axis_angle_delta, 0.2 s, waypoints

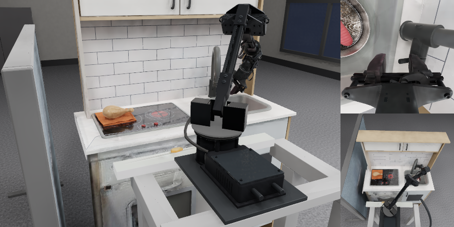R 404 -288 104, 54 16 -82, 80 18 57, 37. Camera -466 283 391, 87 -34 -36, -36 -93 0

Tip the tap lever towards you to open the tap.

position: -4.1 -1.9 3.5; rotation: 0.02 0.57 -0.82 0.8; gripper: 3.6
